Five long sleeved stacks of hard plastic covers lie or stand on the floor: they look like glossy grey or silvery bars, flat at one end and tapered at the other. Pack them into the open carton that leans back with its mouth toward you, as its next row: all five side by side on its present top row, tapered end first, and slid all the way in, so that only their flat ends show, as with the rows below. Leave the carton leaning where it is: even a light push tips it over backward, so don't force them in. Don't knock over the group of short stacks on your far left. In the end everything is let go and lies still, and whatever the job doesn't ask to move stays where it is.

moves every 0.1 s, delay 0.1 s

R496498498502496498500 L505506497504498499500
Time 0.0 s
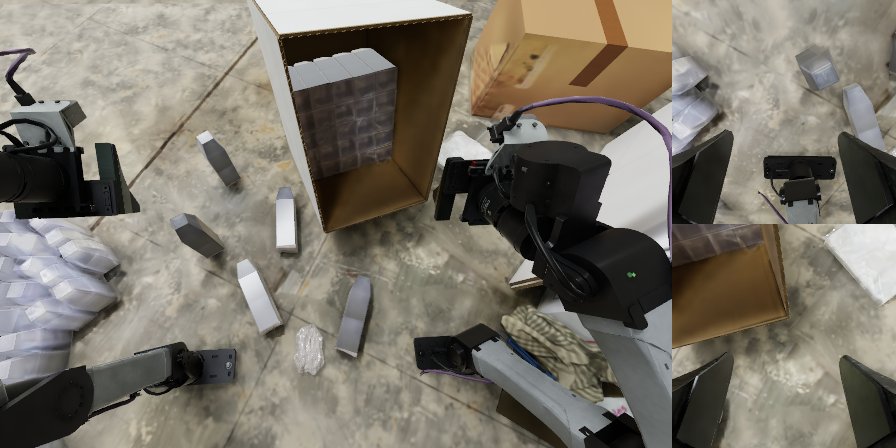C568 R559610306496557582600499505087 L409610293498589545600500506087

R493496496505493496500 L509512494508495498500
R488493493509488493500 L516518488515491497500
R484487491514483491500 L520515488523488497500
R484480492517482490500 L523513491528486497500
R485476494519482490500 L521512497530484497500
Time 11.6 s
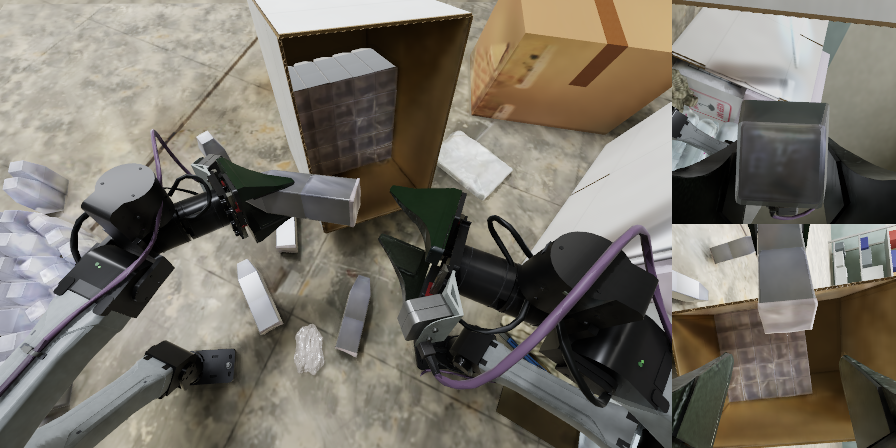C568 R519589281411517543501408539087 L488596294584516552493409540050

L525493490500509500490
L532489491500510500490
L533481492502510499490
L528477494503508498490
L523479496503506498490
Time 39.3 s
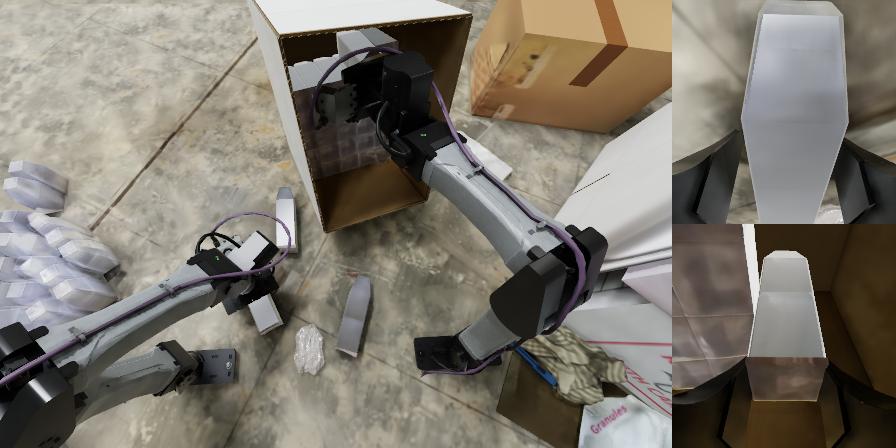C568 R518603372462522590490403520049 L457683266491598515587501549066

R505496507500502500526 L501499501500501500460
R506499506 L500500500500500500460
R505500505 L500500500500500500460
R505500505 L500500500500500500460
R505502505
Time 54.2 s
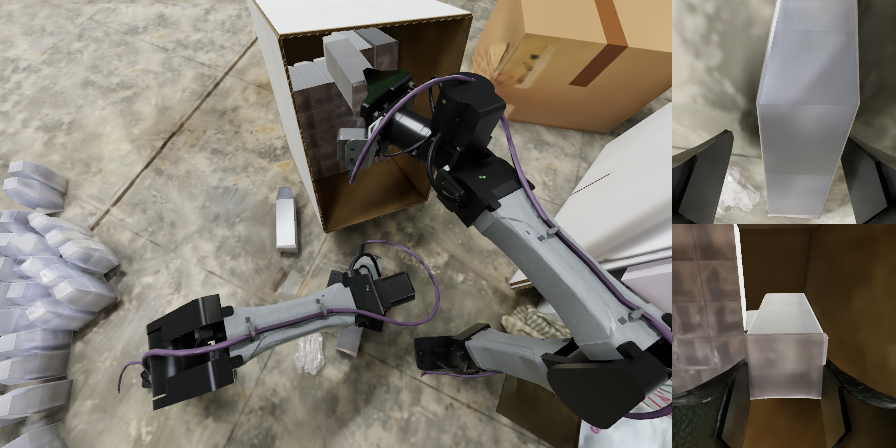C568 R513591344427514567496401516049 L514681255504599516596501473087

R496513535498502499490 L511500501500501498500
R495517537497502498490 L511498501
R495519538497502499490 L511497501
R495514536498502499490 L511495502501501497500
R496515534498502499490 L511494502501501497484
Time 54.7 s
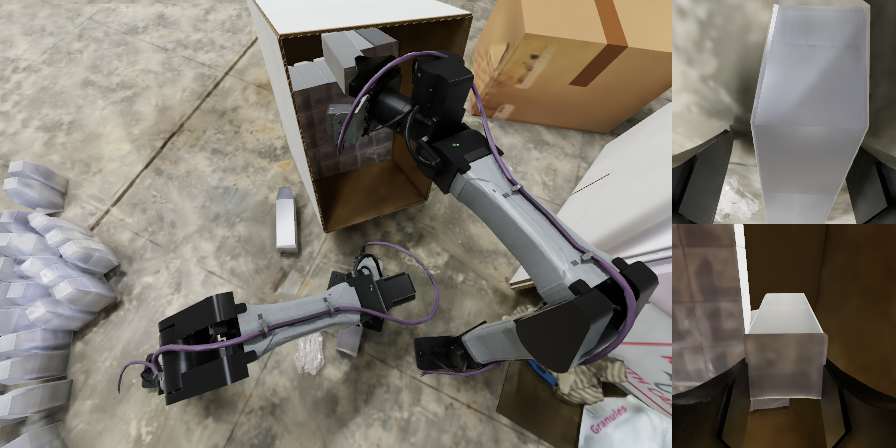C568 R510596358429517568495402519049 L514684255501599515596503473087

R497514533 L511494502501501497484
R499512526499502499490 L508495501501501498490
R502511519 L504497500
R504507511499502499528 L501499499500501500460
R505503508499502500528 L500500499500501500460
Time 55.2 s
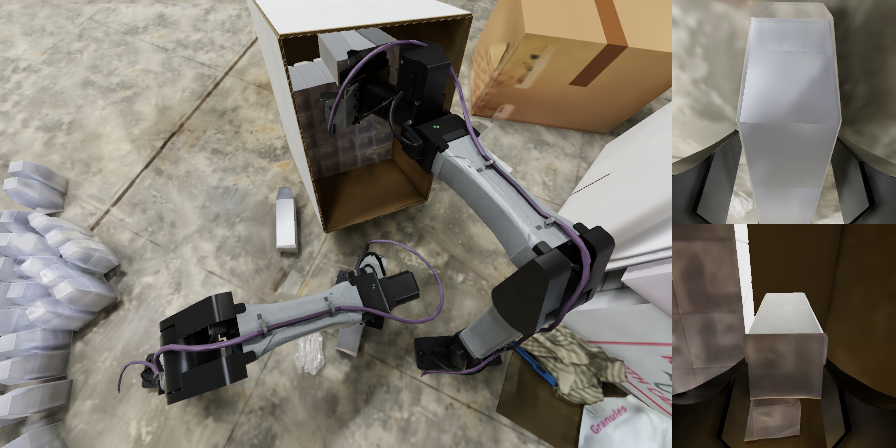C568 R508601367430519569494402521050 L517682256504599516596500473064

R505503506499502500525 L499500499500500500460
R504508505 L499500500500500500460
R503513504497501498500 L499500500500500500460
R503513504497500498500 L499500500500500500460
R502513504497500498500
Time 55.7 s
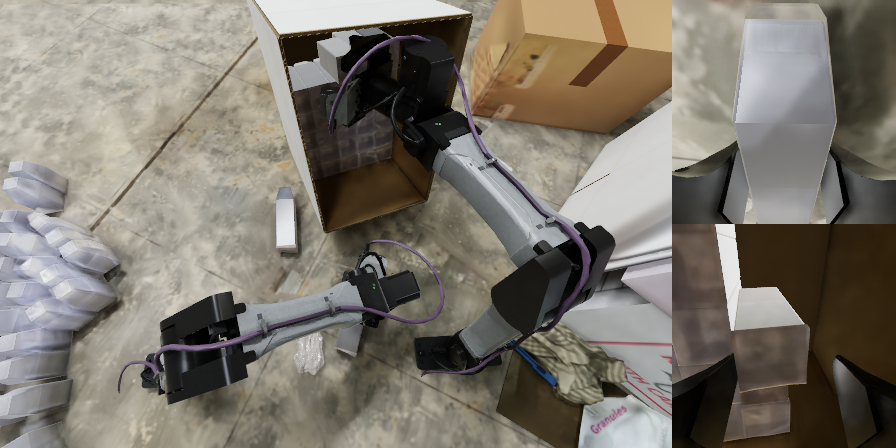C568 R508598368430517570495402519076 L517682256505599515596500473049

R506507490497500499511 L500489500501498495490
R509500474498499499511 L500478501503497490490
R512495461498499500507 L500474503504494484490
R515485451500498500500 L503470505505491478490
R513476447502498502500 L510468509506487472490
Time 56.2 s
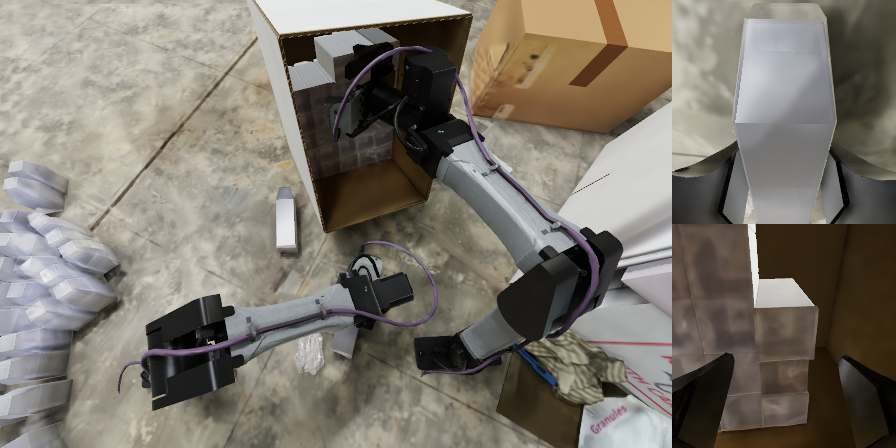C568 R511601365431520570494403522086 L514681255507598516596497473049

R511480446501497502500 L514468514506484469490
R507491447499497501500 L514466517507481468490
R502498447497496501500 L513462518507481468490
R499503445495495501500 L510455520508480468490
R499504445494495502500 L508449522509479468490
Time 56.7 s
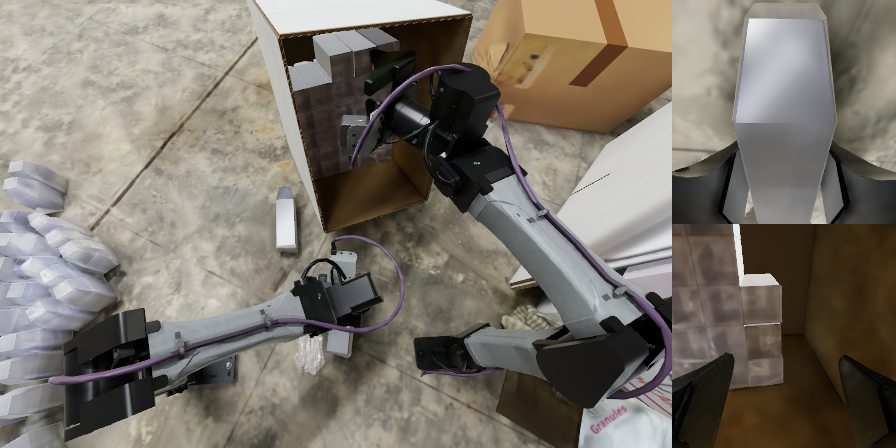C568 R516592348429514569496401516086 L511675257527593524596475488049

R501506445493496502500 L505445525510478469490
R500508445493496502500 L501443528512477470490
R501512445492497501500 L498442531512477472490
R501514446491497501500 L495441533511476474490
R502515447491497500500 L493441534511477475490
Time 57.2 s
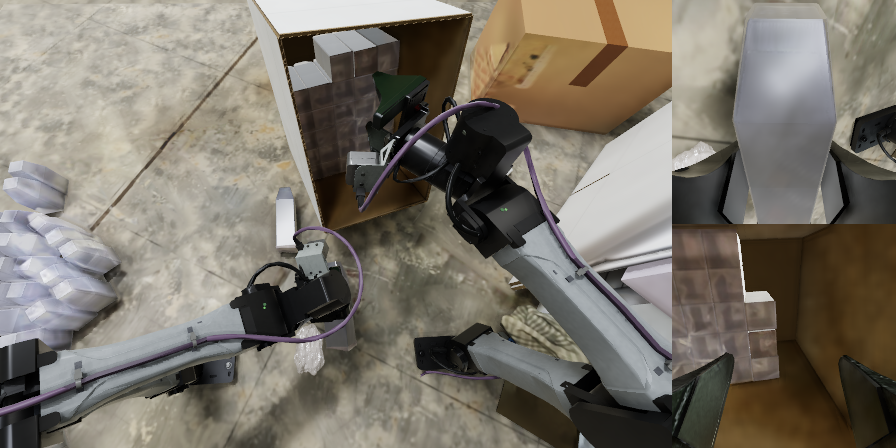C568 R515587329425510565499401515086 L507662262543581539587452504049

R502516448491498500500 L491442534510477475490
R503517449490498500500 L488443533510478476490
R503519450490498500500 L488443533510478476490
R505519451490498499500 L487442533510479476490
R505521451490498499500 L486442533510479476490
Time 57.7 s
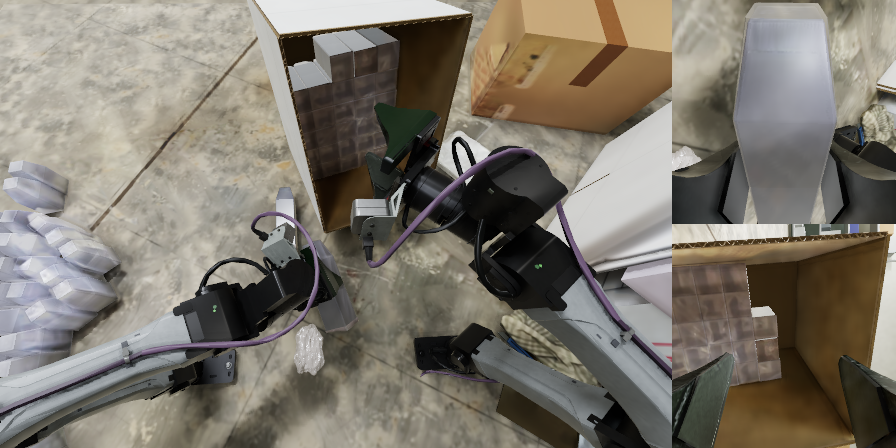C568 R514584311421508561502401516086 L502647270548569554574435518049

R505521452490499499500 L485442533510479477490
R506522453490499498500 L485442533510479477490
R507523458491500498500 L486440534510480476490
R508523462491501497500 L486435534510480475490
R508525468491501496500 L487430534511480474490
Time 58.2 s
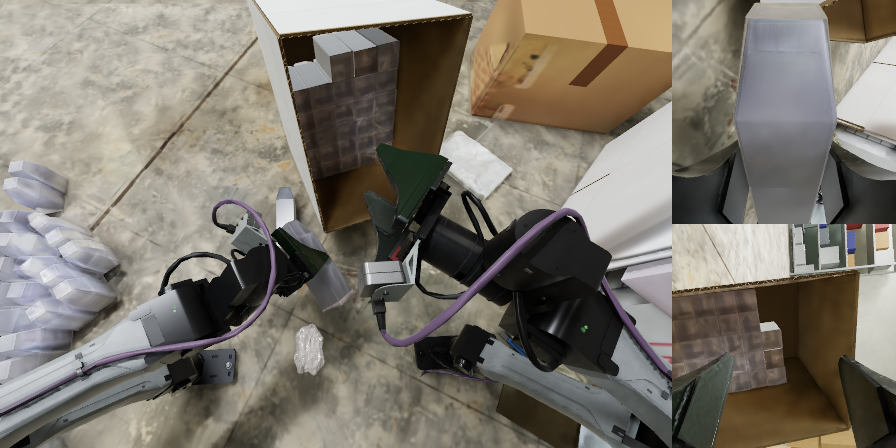C568 R514582292418506556505402518086 L495636279545560566559425528049

R508524473492502496500 L488423534512480472490
R509524484493503496500 L493431527512485476490
R509523489494503496500 L494436523512487478490
R508523492494502496500 L495440520512488479490
R506523492494501495500 L493431524513485476490
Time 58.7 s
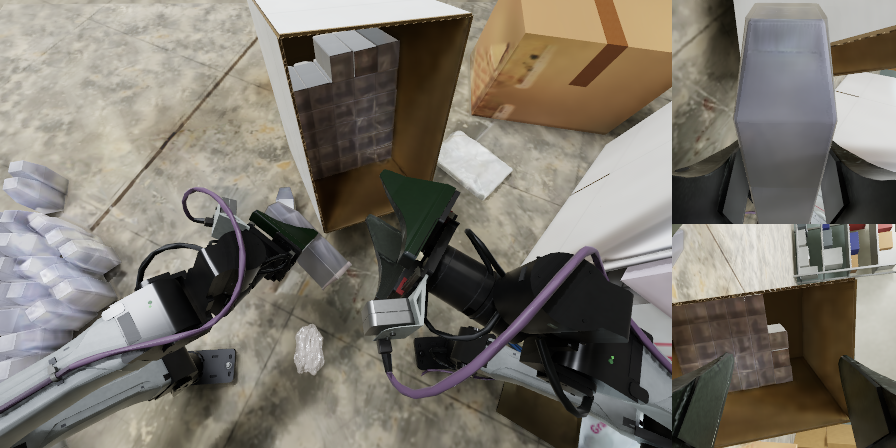C568 R514582284418507556506402521086 L491627287541553574546418534049

R505522493495500496500 L491420529514482473490
R505522494495500496500 L493424525514485475490
R505520495496500496500 L496424522514485475490
R504520494496500496500 L498430518513485476490
R504520494496499496500 L499431517513485476490
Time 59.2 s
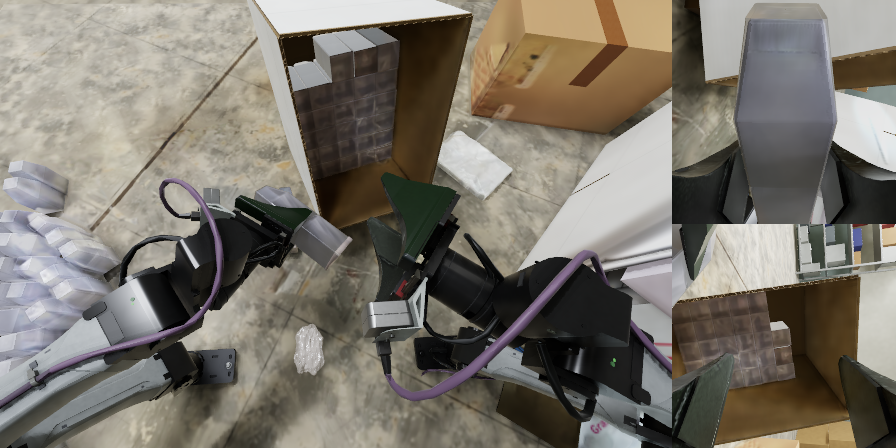C568 R515583283418508557506403522086 L490616293537545581531412535049

R503517495496499497500 L499435517512485477490
R503511498497500498500 L501444513511488480490
R500506499 L502447511511490481490
R499503499 L502448509511491481490
L502448508511491481490
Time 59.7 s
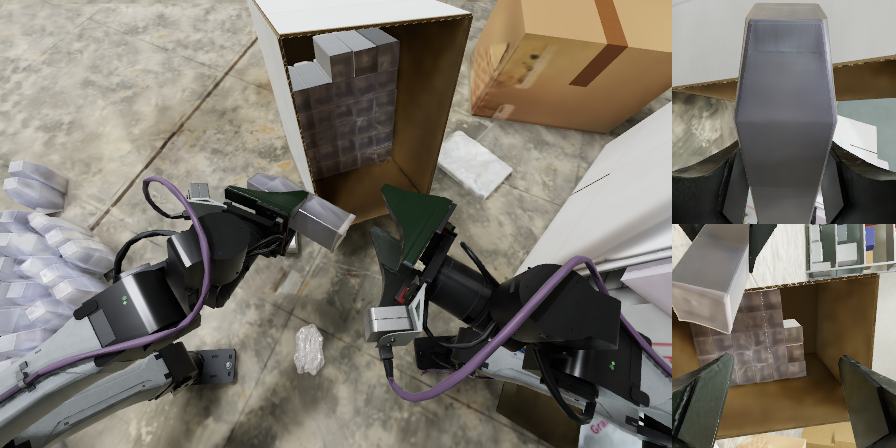C568 R516587282418512556503403525086 L490608296532539586519408534049

L503447508510491481490
L502447508510492482490
L502448507510492482490
L500452506510492483490
L500457505509493484490
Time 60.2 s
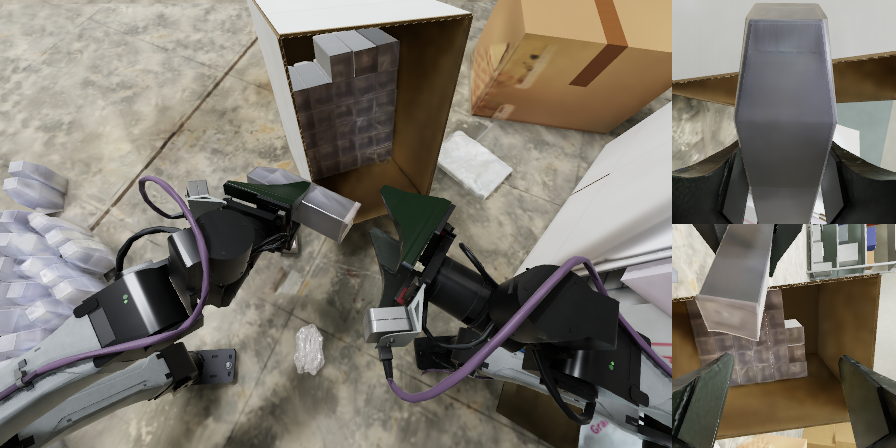C568 R516587282418513556503403526086 L491603298530535589513406533049

L499459505509494485490
L498460504509495486490
L498460504509495486490
L499460504509495486490
L499460503509496486490
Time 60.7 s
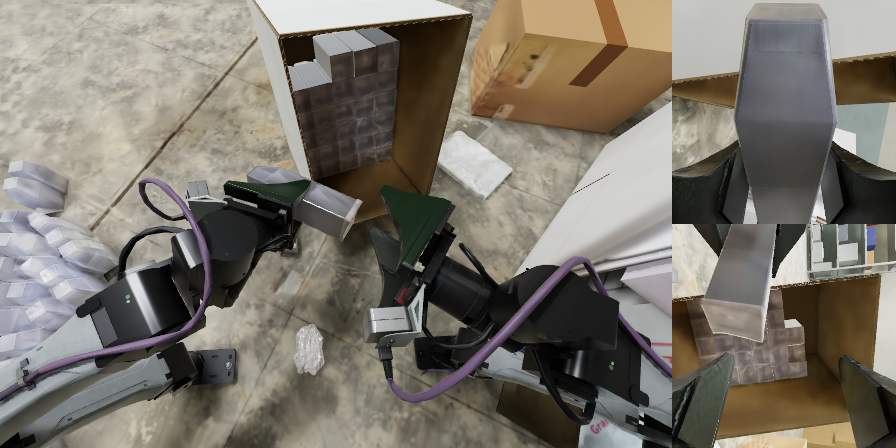C568 R516587282418513556503403526086 L491602298528535590511406533049

L499463503508497486490
L499470502507497489490
L498478501505498492490
L498483500504499494490
L498489499503500496490
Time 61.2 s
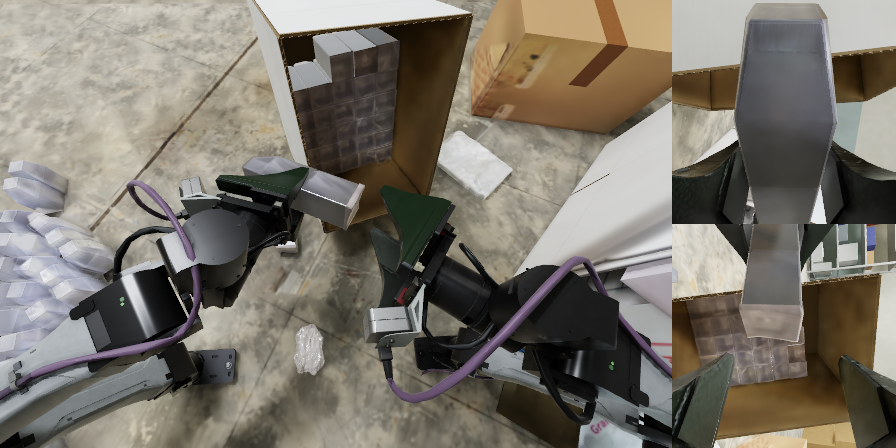C568 R516587282418513556503403526086 L492594299527526592501404527049

L499494499
hold
L501504500
L501506500
L501506500
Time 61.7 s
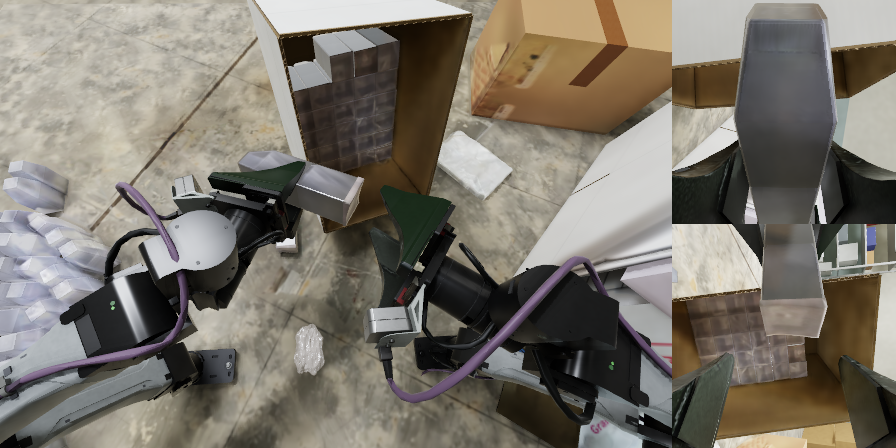C568 R516587282418513556503403526086 L491591299528523593497403524049

L501506500
L501505500
L501505500
L501505500
L501505500
L501505500
L501505500
L501505500
L501505500
L509503497499502501490
L517501495499504501490
L528500491499507501490
L536498489499508501490
L533491489500508500490
L528487490501506498490
R500499500500500500483 L516487495501503498490
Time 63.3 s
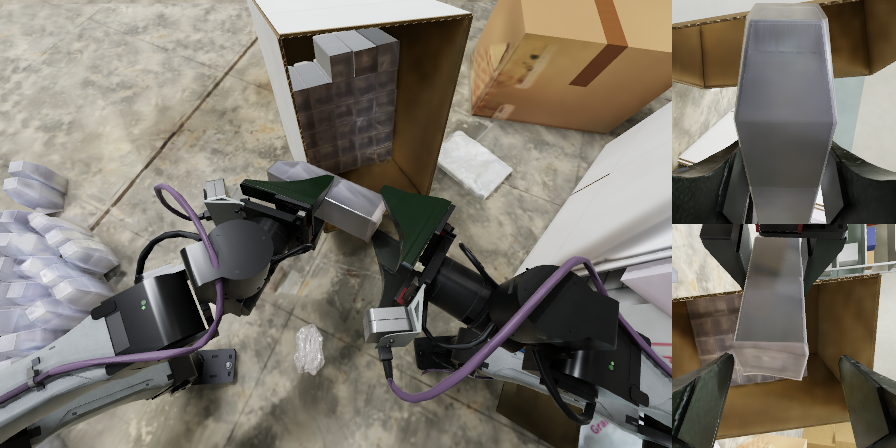C568 R516587282418513556503403526086 L502593295536525590502404526049

R500499500500500500483 L509489498
R500499500500500500460 L504490501
R501499500500500500460 L503490501
R501497500501500501460 L503493500
R501497501501500501460 L503497500
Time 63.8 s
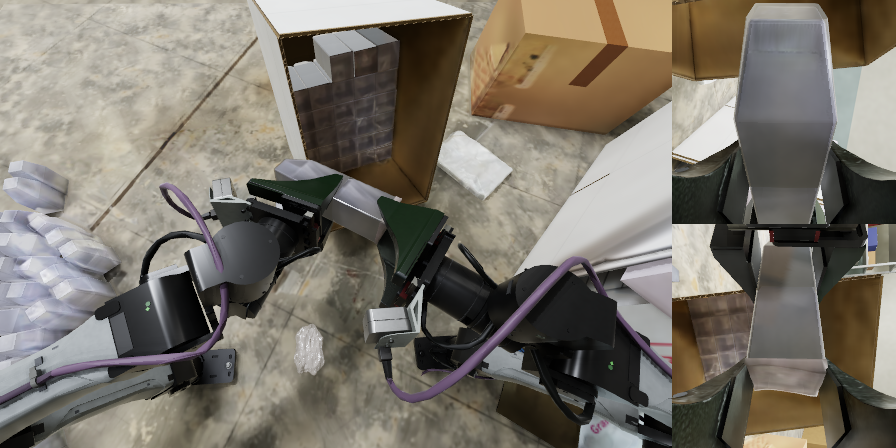C568 R516588282418513556502403526049 L504591294538524590501403525049

R500498501500500500460 L503497500
R500498501500500500460 L503498500
L503499499500501500539
R501497499 L502499498500501499539
R500498499 L499498493500502498534
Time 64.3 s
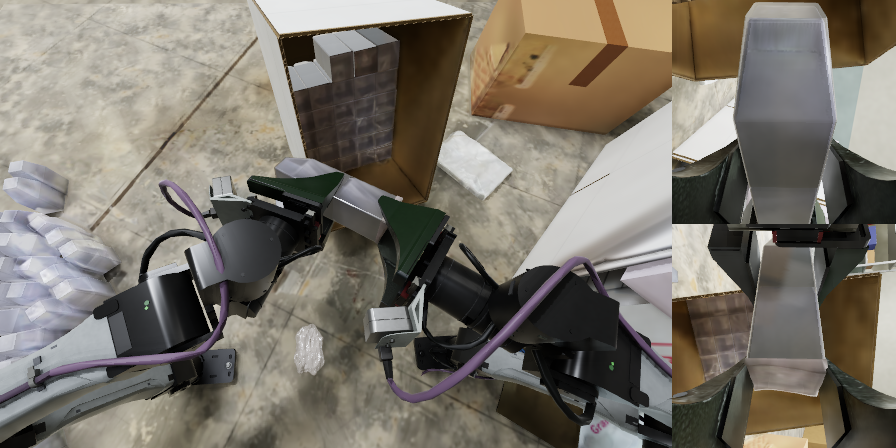C568 R516588282419513557503403526049 L505590294538524590501403525069

R500498499 L496499489501503498500
R505498502 L489497479501505497500
R510498505500501501490 L482495469502506496500
R520495510500504505490 L473499466503506499500
R527492510499506508490 L468505468504505503500
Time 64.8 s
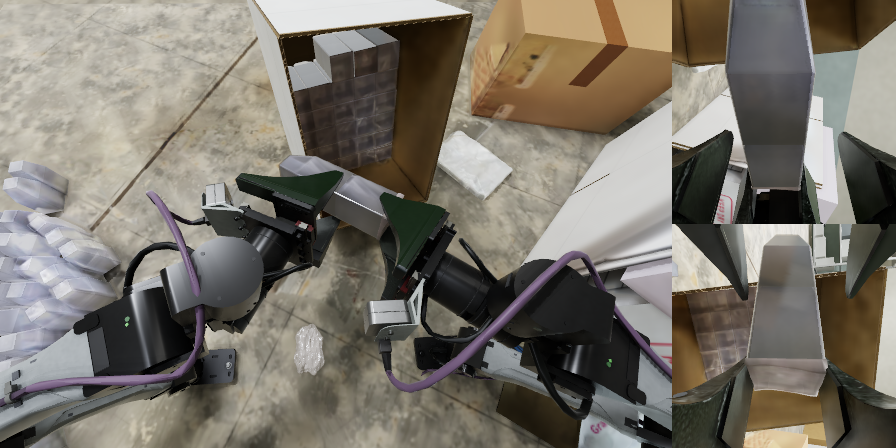C568 R517588284420514559502404526049 L503586287543520588498403523087

R528490515497511511490 L465520477504504510500
R524491520495514514490 L465533482504504516500
R511495529491516515490 L467546490503503522500
R503493537491518517490 L469552494503504525500
R494490542491519518490 L473557499502504528500
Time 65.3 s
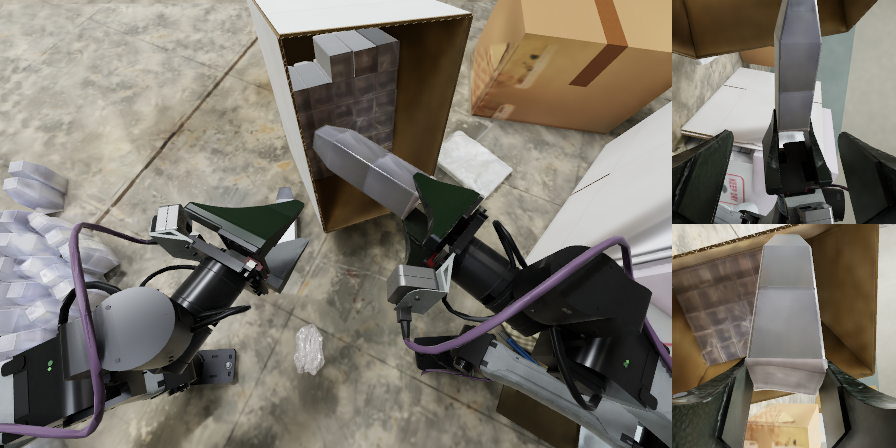C568 R526586292429510570516406529049 L491587278547516587503401516087

R489486544491518519490 L474559503502504529500
R489477542493517521490 L477559505501505529500
R489472540495517522490 L479560507500506529500
R488468538496516523490 L481559509499506528500
R485472538496516522490 L482558510499507528500
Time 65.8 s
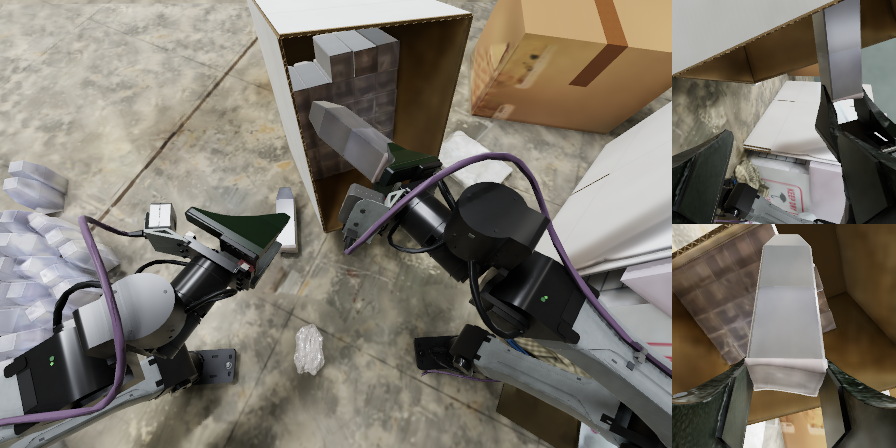C568 R518591308442517580530414540049 L483602282543525587530405513087

R485477537495515521490 L484556512498507527500
R485481535495514519490 L485556513498507527500
R488481531496512518490 L487556515498507527500
R490481527497512516490 L488556516497507527500
R496482518488512534490 L488553518498506526487
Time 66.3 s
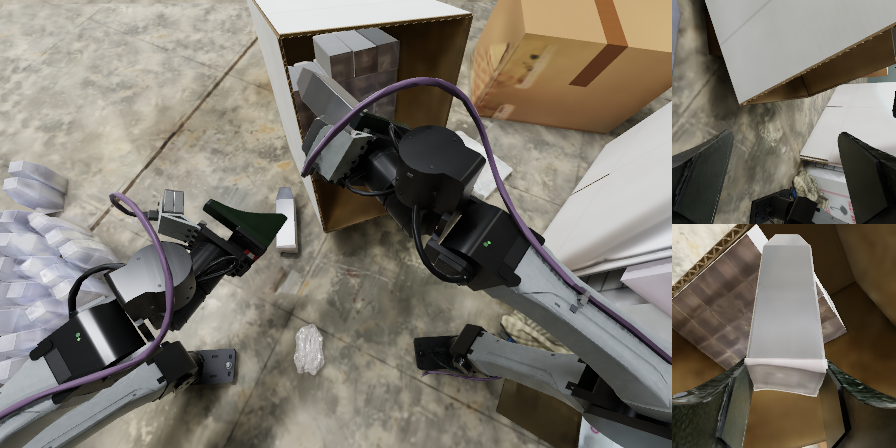C568 R509589322451518585547423543049 L476617289537537585555417512087

R501483510479513551490 L488549519499506524487
R505486505471514565490 L488547519500506523492
R503489501467513572490 L487545520500505522500
R499492498465511574490 L488545521500505522500
R495493495464509576490 L488545521499505522500
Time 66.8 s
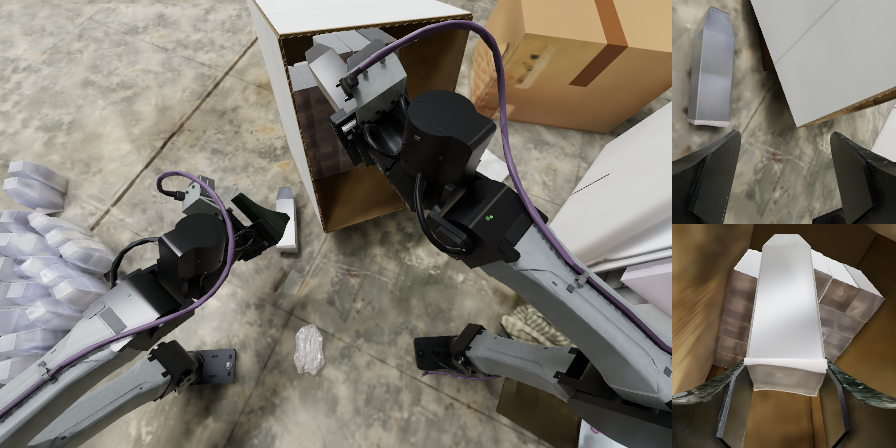C568 R511586327458515590586476544049 L473633298528549583576436512074

R495491493464508578490 L488545522499504522500
R495489491465508579490 L488545522499504522500
R496490490465508579490 L490544521500503521500
R496487490466508580490 L490542522501502521500
R496482492468509580490 L491540522501501520500
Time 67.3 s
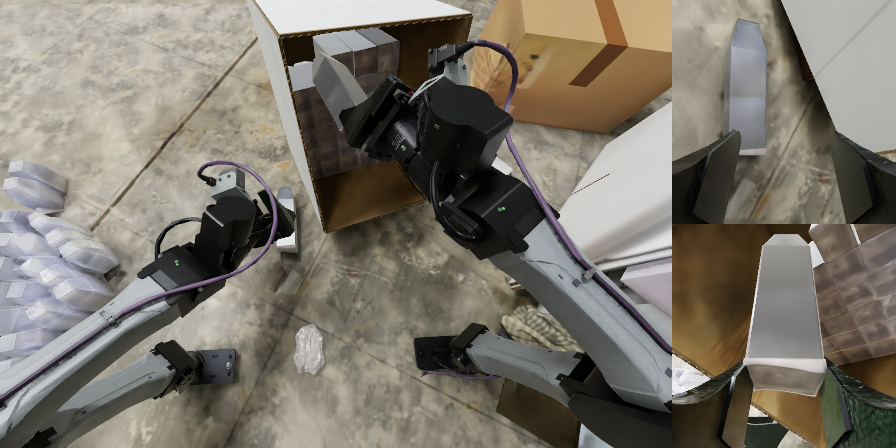C568 R511590328460520589573565519049 L473648306521557580589456508074

R496477493471509575490 L491536520501500518500
R497473494479507563490 L491526516502499514500
R493472495488504544490 L492518514503498511500
R491473496496502529490 L493512513503498509500
R489475496500500519490 L494512512503498508500
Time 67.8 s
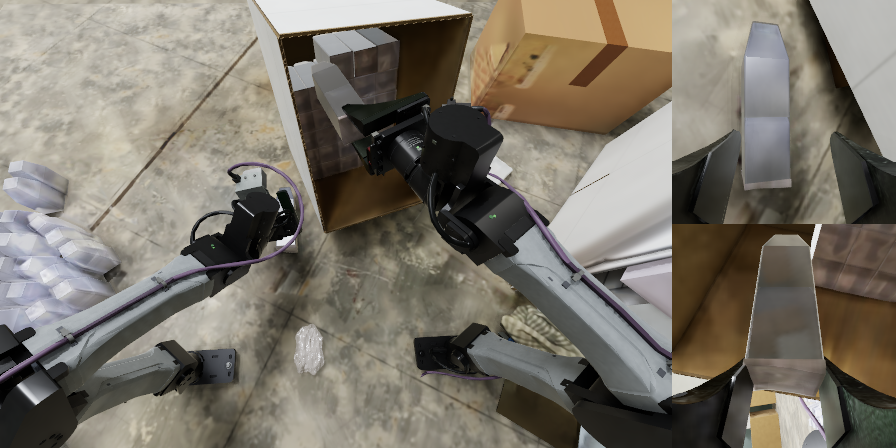C568 R509591327458522588517597484049 L473660312513561578595471507074

R489479497502500513490 L494510509502498507500
R488482498503500510490 L494508506502498506500
R488483500503500508490 L493507503502498505500
R488484502503501507490 L493508502502499505500
R489484503503502507490 L493510501501499505500
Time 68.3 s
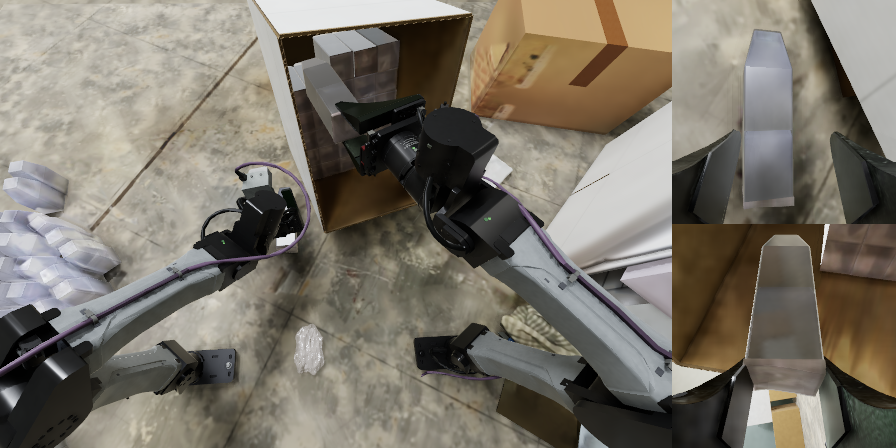C568 R506590326455520587509598482049 L473663315510560579596474508074

R490481503504502507490 L492513499500499505500
R494478503505503507490 L491513498499499505500
R497477504505503507490 L490511497499499505500
R499477504505503507490 L490511496499499505500
R499478503505503507490 L490511496499499505500
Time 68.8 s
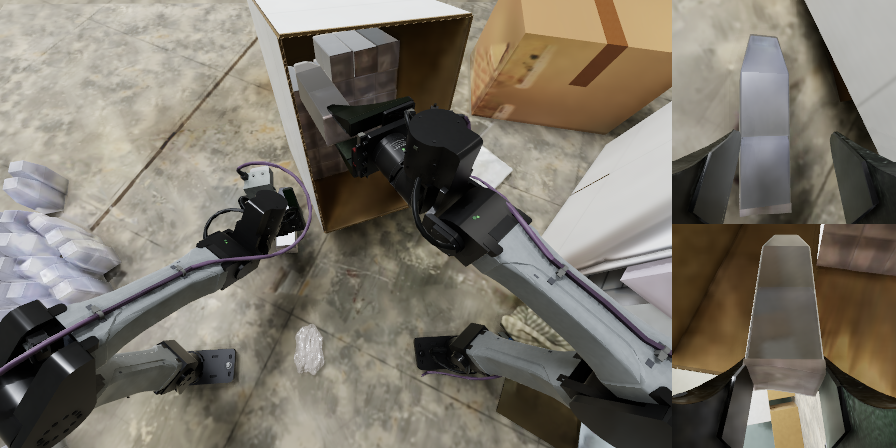C568 R503591326455521587509598481049 L474663316510559580596474507074

R499479503504503507490 L490511496499499505500
R499479503504502507490 L489512495499499505500
R499481502504502506490 L490512495499499505500
R499487502503501504490 L491510495498499504500
R499495501 L495506498
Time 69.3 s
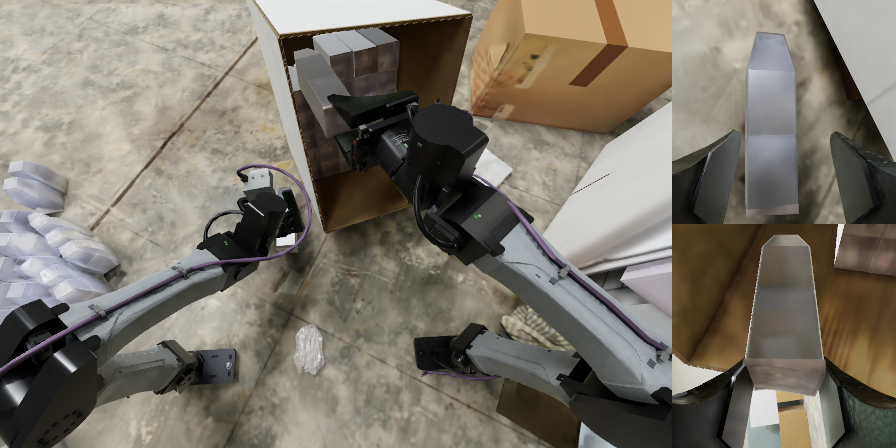C568 R503586326456516588504599485049 L472665316508559580597476507074

L497503499
L498503499
R500502499 L498502499
R500502499 L498502499
R500502499 L499502499
R500502499 L499501499
R500502499
R500502500
R500502500
R500502500
R500502500
R500502500
R500502499
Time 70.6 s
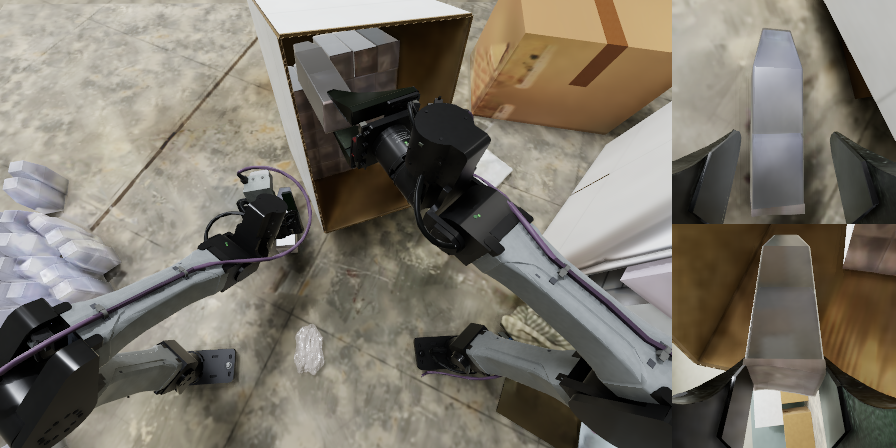C568 R503585327456514589503599486049 L472666315507560580597478508074

R500502499
hold
hold
R494506509498500499490 L501512501497501502500
R488510519498501498490 L502526501494501506500
R482515530497501497490 L503535501492502507500
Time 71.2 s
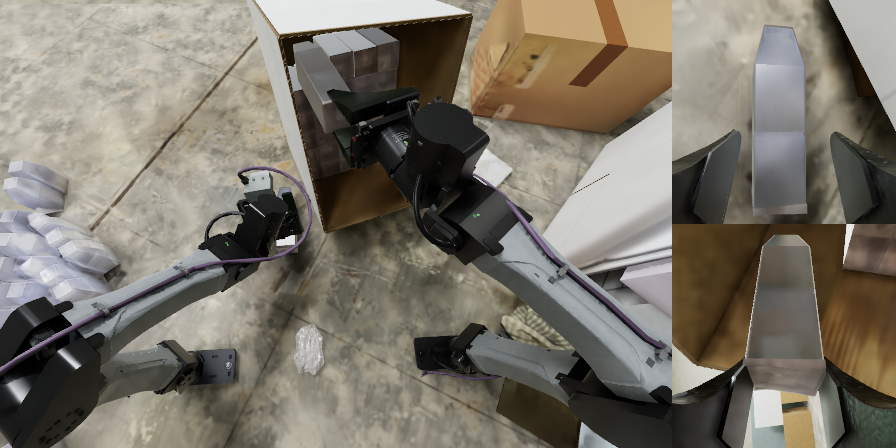C568 R502585328456514589503599486049 L471668315506562578598480508074

R481519535496502496490 L504534502492502507500
R484515531497502497490 L505521505495502505500
R486512532498502498490 L507510507498501502500
R488512534498503499490 L507505507499501501500
R489513534498503499490 L506502506
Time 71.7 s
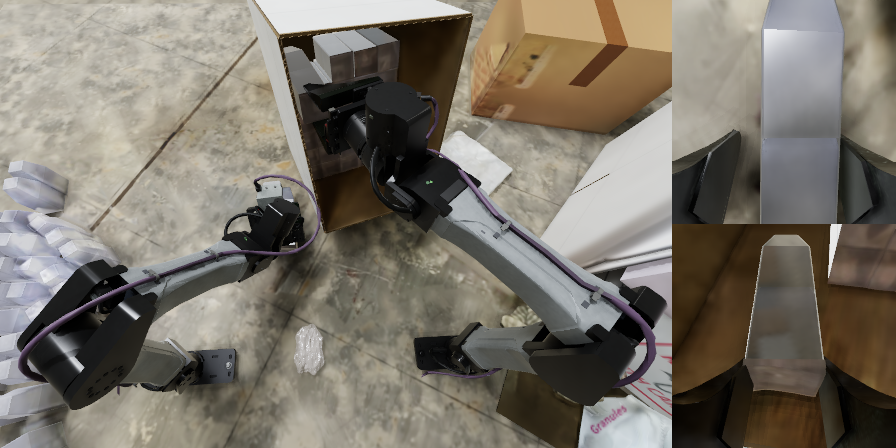C568 R492593339457521588507598480049 L470682313500571570599490510074

R488516536498503498490 L506499506
R488516538499503499490 L505499504
R489513536 L505499504
R491514535499503499490 L505499504500501500493
R491511535 L505499504500501500493
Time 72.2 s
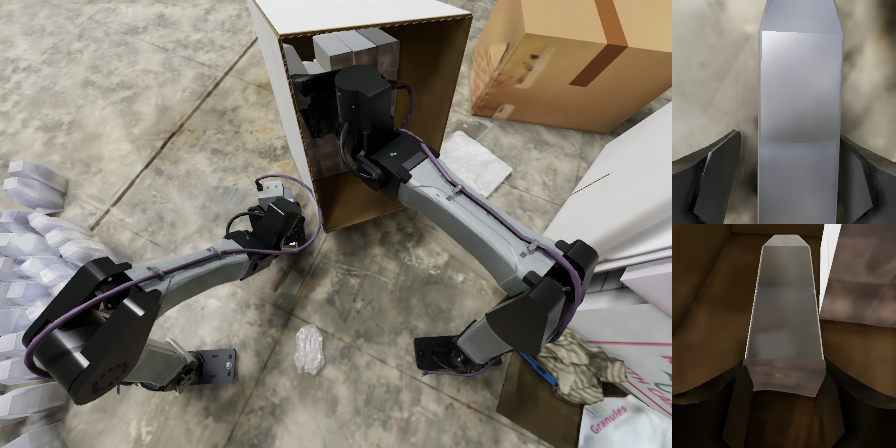C568 R486600352460525588509597477049 L471682314500571570599490510073

R493506527 L504499503500501500495
R498506519 L503499501
R501505511500501500528 L502499500500501500460
R502502507500501500528 L502499500500501500460
R503501506500501500525 L502499500500501500460
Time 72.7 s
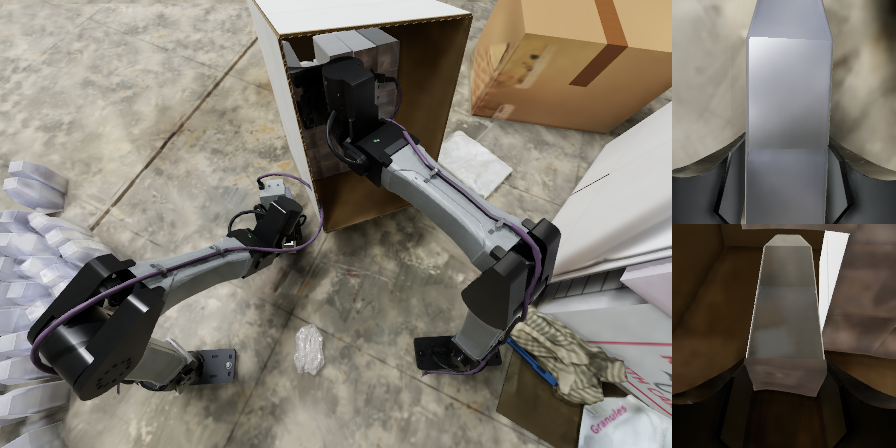C568 R482602359461524589509597478062 L471682315500571571599491510051

R503504506 L502499500500501499460
R503508506 L502499500500501499460
R503509506 L502499500500501499460
R503510505 L502499500
R507506492498500498511 L500485498503500497490
